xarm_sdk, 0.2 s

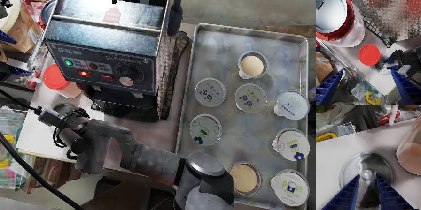R 250 204 13, 23 75 -62, 96 -29 0, 37. L 363 234 250, 23 -26 -94, -74 -67 0, 103. Camera 186 -174 710, 24 9 -97, 18 -98 -5
right.set_servo_cartesian([250.2, 204.5, 13.2, -179.7, -51.8, 72.7])
right.set_gripper_position(305)
left.set_servo_cartesian([363.0, 234.3, 250.2, 179.9, -20.4, -48.1])
left.set_gripper_position(845)

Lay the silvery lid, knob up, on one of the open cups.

right.set_servo_cartesian([250.2, 204.5, 13.2, -179.6, -51.9, 72.7])
right.set_gripper_position(202)
left.set_servo_cartesian([362.9, 234.3, 250.0, 179.9, -20.4, -48.1])
left.set_gripper_position(848)
